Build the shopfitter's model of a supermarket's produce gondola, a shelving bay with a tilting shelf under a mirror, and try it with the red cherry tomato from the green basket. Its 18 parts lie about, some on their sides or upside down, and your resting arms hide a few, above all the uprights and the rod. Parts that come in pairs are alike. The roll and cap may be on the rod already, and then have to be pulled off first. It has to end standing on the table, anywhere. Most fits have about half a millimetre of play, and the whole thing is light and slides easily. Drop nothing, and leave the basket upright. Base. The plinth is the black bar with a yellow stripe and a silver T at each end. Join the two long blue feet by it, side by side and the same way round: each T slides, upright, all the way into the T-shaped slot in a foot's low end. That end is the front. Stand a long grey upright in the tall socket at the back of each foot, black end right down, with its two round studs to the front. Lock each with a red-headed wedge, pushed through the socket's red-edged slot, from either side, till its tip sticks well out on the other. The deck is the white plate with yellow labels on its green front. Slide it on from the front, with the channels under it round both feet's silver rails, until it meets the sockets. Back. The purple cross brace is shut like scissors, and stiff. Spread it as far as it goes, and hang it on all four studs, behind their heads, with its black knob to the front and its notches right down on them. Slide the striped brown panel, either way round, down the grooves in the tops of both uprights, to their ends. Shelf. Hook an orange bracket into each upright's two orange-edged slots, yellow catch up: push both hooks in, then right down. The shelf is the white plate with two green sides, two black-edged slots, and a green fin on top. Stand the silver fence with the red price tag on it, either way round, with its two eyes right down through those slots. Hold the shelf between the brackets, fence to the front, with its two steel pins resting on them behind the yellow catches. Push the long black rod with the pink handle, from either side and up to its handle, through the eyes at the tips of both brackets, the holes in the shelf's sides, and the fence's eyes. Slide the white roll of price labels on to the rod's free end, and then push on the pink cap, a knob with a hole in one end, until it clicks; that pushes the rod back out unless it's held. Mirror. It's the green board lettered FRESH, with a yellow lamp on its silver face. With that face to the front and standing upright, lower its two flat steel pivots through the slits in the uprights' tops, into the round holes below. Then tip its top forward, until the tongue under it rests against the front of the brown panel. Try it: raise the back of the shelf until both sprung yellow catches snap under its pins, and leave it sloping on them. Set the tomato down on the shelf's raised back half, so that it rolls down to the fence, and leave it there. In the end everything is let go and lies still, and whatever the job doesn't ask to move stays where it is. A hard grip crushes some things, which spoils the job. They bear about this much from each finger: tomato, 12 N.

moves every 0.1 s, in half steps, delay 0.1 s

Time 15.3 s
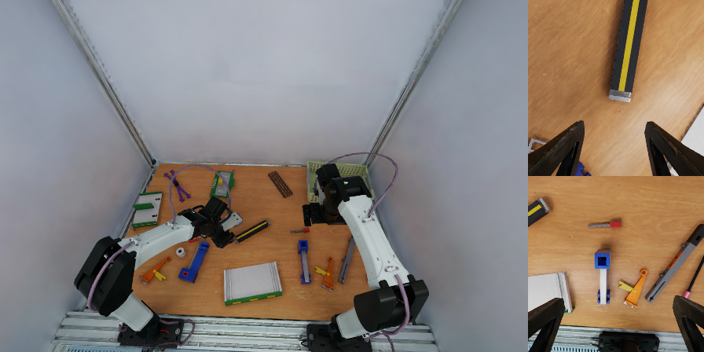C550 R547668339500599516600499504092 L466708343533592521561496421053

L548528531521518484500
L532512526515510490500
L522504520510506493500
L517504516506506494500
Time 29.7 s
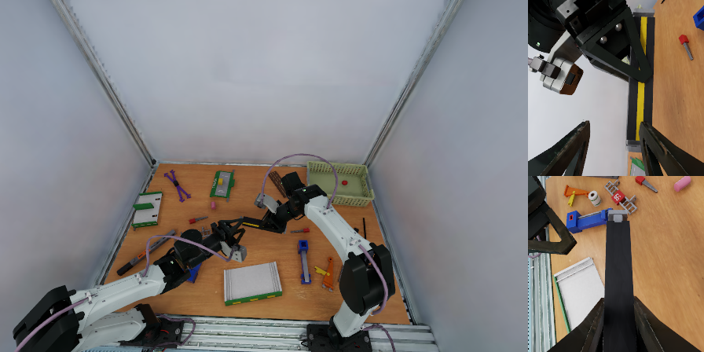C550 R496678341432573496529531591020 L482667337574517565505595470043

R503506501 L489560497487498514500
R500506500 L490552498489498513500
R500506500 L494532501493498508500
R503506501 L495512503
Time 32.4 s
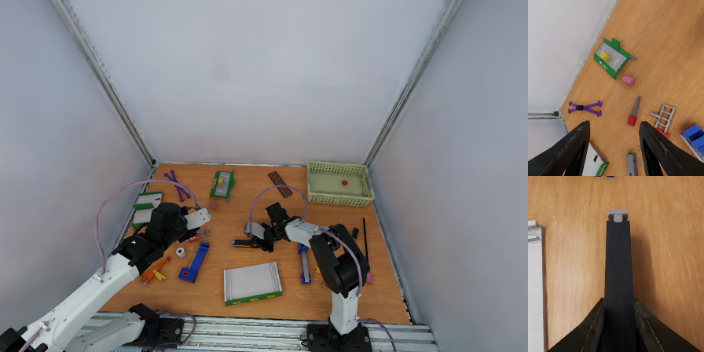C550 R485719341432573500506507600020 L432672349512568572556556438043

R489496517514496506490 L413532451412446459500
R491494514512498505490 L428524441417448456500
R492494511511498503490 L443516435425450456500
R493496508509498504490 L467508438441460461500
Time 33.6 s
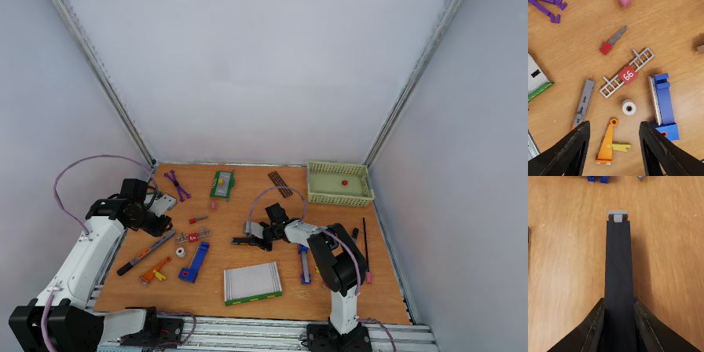C550 R484718343430571503505500600020 L413676340514594531589502454043

L505496497
hold
hold
hold
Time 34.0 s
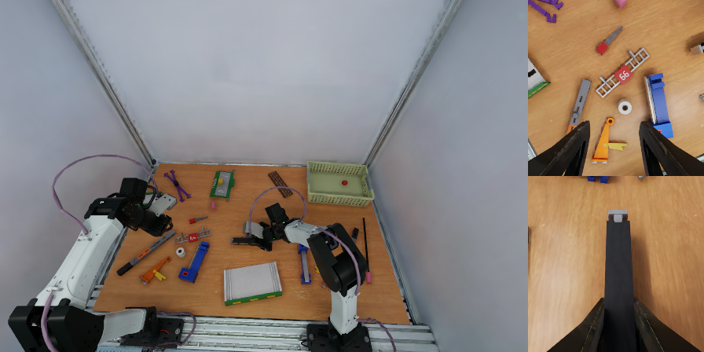C550 R484718343430571503505500600020 L414675340515594530589500454043

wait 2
R500504500
R500510500
R500514500
R500518500
R500524500
R500526500
R502524499
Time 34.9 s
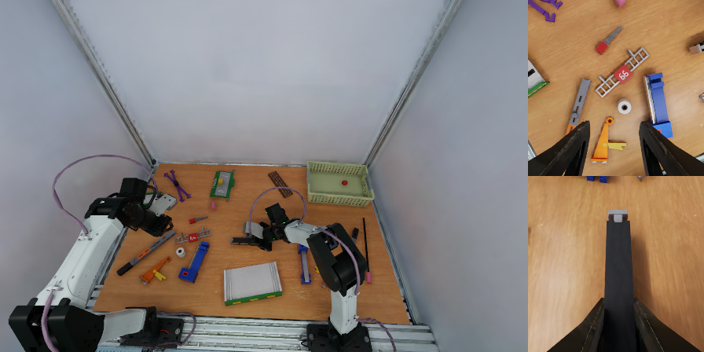C550 R484719343430571504505500600020 L414675340516594530589500454043

R502518499
R500512500
R500512500
R500512500
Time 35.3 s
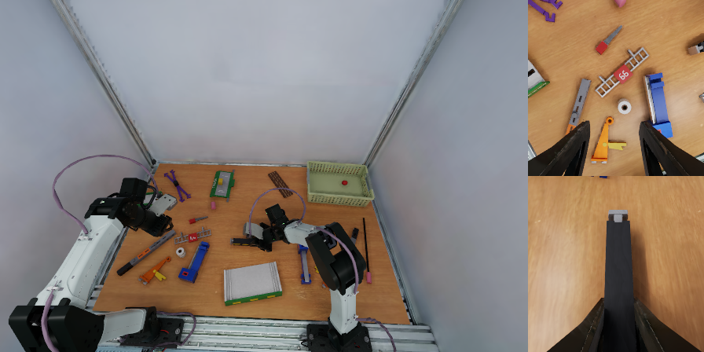C550 R484720343430571504505500600020 L414675340516594530589500454043

R502510499
R502508499
hold
hold
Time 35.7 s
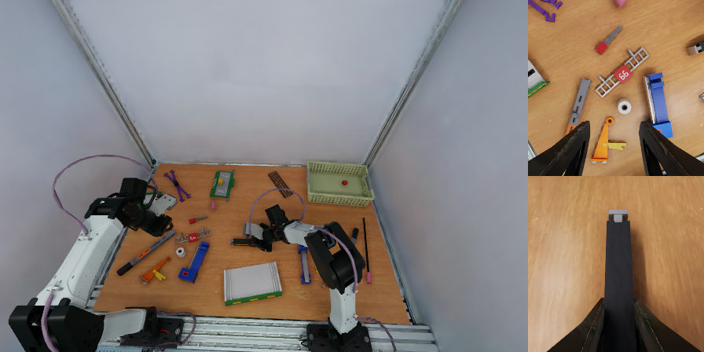C550 R484721343430571504505500600020 L414675340516594530589500454043

hold
R502504499
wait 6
R502502499500500500522
R502502499500500500522
R502502499500500500521
R504500498
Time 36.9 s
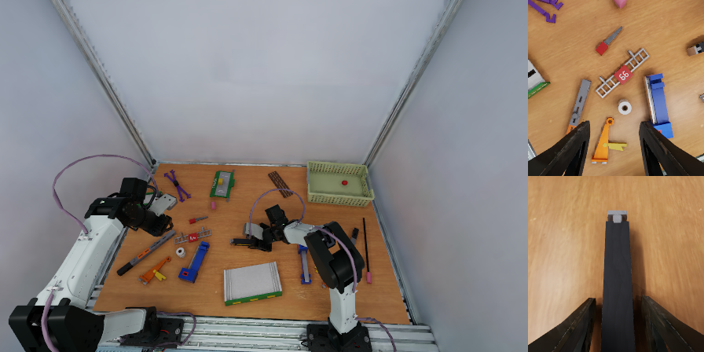C550 R483721343429571504505499600040 L414675340516594530589500454043

hold
hold
R504500498
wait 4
R506490499 L502506495495490496500
R511482499 L501514488492478493500
R519470497 L502528474482456487517
R523456497 L503544460472438481517
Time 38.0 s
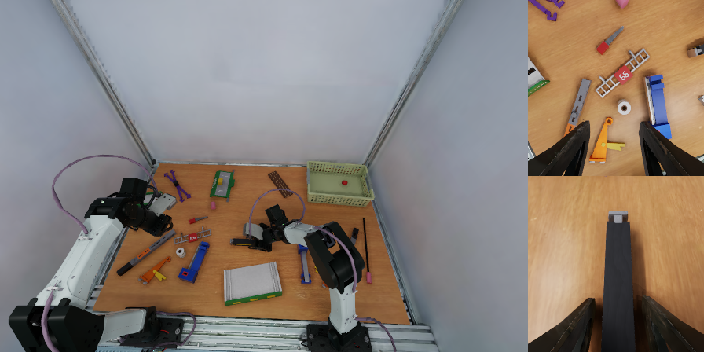C550 R484721343429571503504499600041 L414675340515594530591499458046

R522448499 L505558445465422478511
R518442504 L504562436461412478500
R516442509505506502500 L506560431461406478500
R519444515504510500500 L506558431460402481500
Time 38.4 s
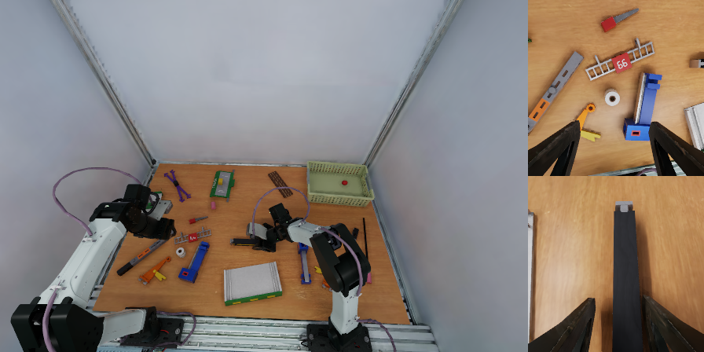C550 R488718341432573501505503600041 L413683333515597521599485498060

R542432523502526492500 L506558426458400481500
R564420527500540484500 L506558426458400484500
R598402527496560475500 L507558424457400487500
R622392521493574470500 L508556421456400490500
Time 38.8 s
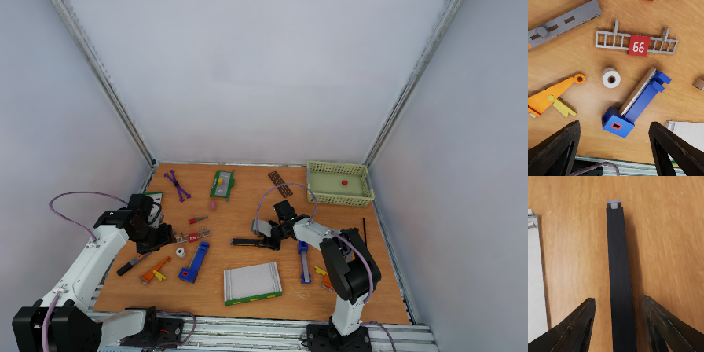C550 R495712343436576507514503599041 L414690326515598514590481539060

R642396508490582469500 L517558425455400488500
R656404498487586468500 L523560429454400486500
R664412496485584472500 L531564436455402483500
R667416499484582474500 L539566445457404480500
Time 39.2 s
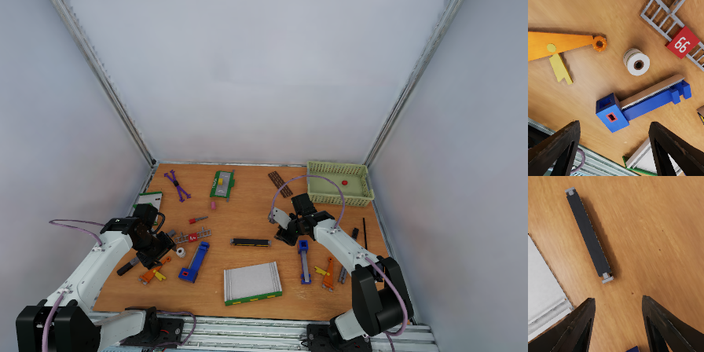C550 R518696343456586525553502585041 L415698317517599501557489581060

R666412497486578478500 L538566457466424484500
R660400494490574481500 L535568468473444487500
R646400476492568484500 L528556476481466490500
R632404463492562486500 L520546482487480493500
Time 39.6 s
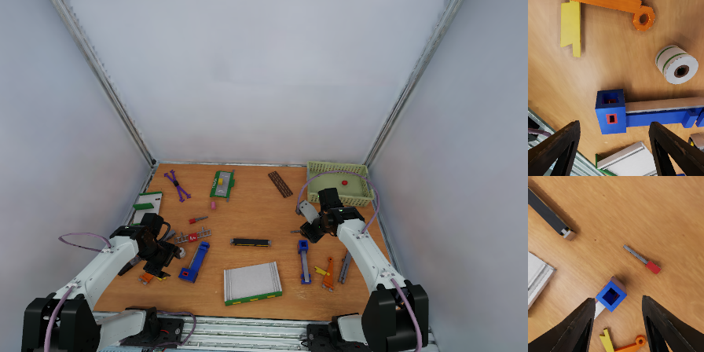C550 R540688342473592529577503563041 L419706313522598497531496595060

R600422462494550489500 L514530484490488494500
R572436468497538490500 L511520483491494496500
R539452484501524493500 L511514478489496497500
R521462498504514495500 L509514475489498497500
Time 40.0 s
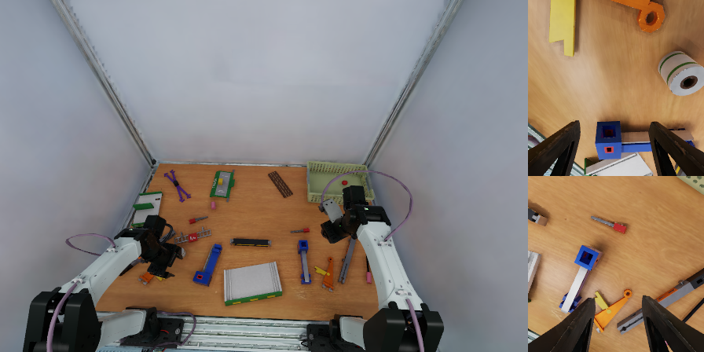C550 R556680336484595528590502544041 L419709315523597498525496597060

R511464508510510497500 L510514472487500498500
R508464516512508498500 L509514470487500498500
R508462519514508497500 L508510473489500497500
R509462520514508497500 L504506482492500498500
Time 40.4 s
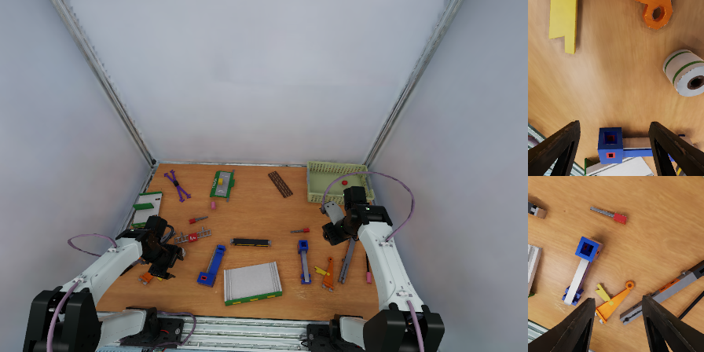C550 R557680334486596525591503542041 L420711313524597496524498597060

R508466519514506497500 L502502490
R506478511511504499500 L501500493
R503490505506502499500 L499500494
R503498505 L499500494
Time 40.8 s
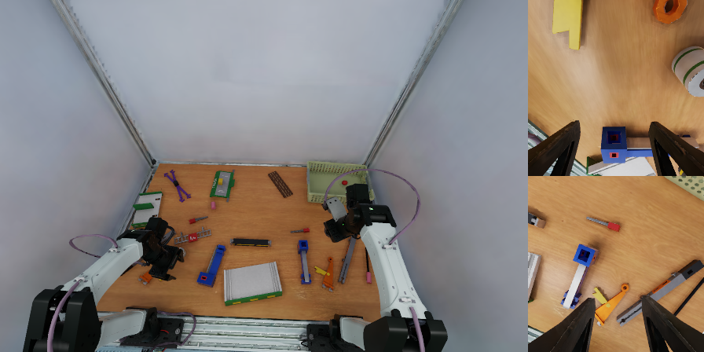C550 R557676336487594531592500539041 L421711312525597495524499597060

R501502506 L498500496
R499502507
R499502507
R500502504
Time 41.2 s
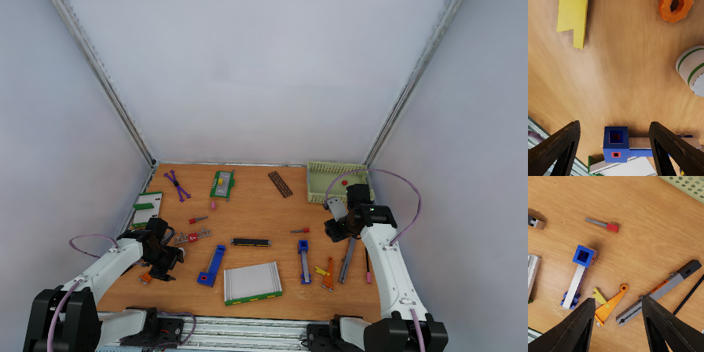C550 R558675336488594531592499539041 L421711312525597494524500597060

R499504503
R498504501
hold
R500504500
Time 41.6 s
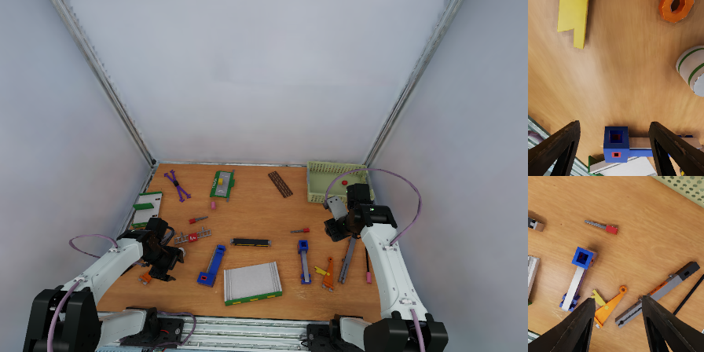C550 R558675337488594532592499539041 L421711312525597494524500597060

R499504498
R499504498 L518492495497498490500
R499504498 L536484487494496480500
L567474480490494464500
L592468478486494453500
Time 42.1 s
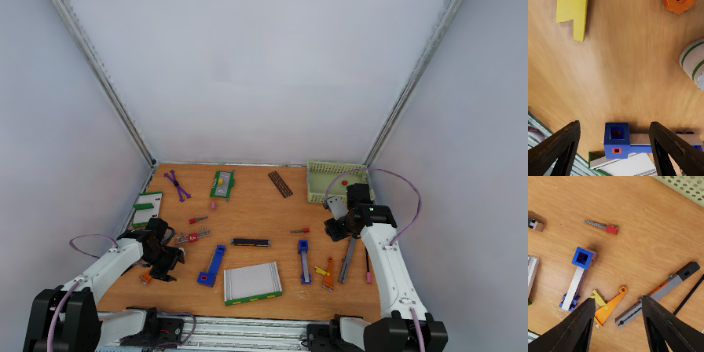C550 R558675337488594532592499539041 L423710311529595493524500597060

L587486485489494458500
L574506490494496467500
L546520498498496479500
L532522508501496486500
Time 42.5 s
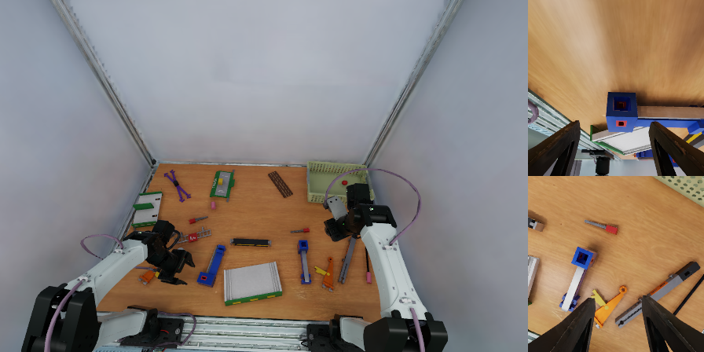C550 R558675337488594532592499539041 L433710307544589487524502597060

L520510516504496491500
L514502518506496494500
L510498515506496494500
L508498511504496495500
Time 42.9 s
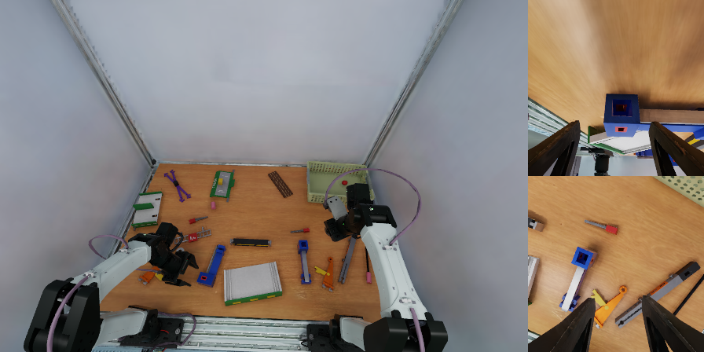C550 R558675337488594532592499539041 L436712307547587487524502597060

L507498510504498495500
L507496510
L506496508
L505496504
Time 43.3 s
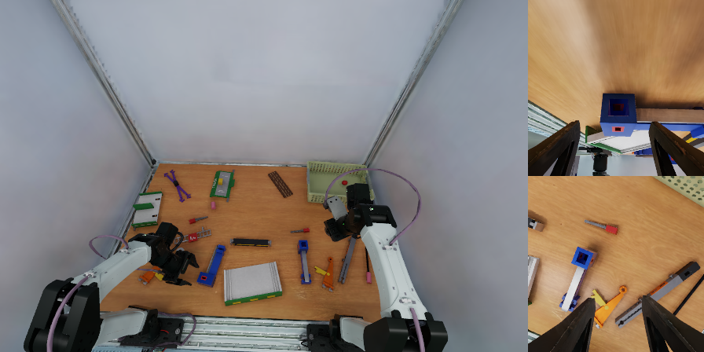C550 R558675337488594532592499539041 L436712308548587488523501597060

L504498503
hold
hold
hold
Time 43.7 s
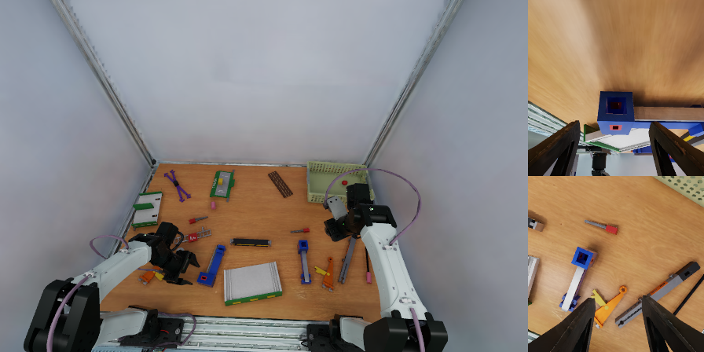C550 R558675337488594532592499539041 L437712308549587488523500597060

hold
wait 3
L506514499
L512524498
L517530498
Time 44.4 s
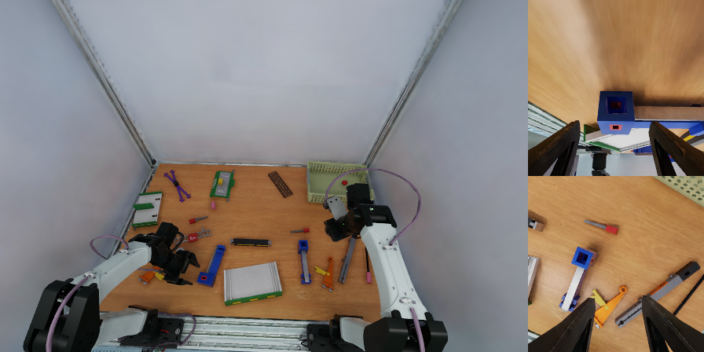C550 R558675337488594532592499539041 L437712308549587489523500597060

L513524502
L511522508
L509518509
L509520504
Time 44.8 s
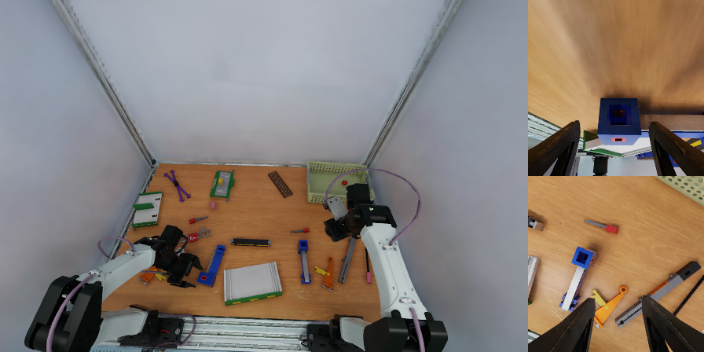C550 R558676337488594532592499539041 L439716307549587488524500597060

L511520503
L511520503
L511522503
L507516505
